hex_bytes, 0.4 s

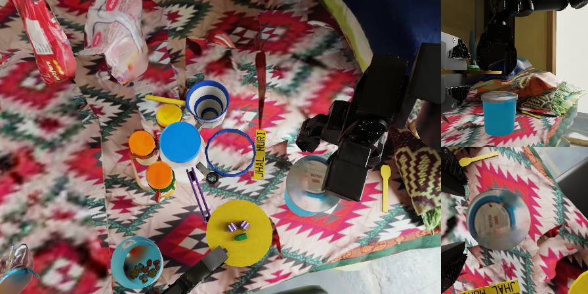R 201 692 240, 0 100 0, -93 0 36, 62. L -1 686 62, 78 -1 63, 0 100 1, 5. Camera 865, 0 94 35, 100 0 0

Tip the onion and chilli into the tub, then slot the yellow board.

8008008008008008003F1793843526800800800FFF
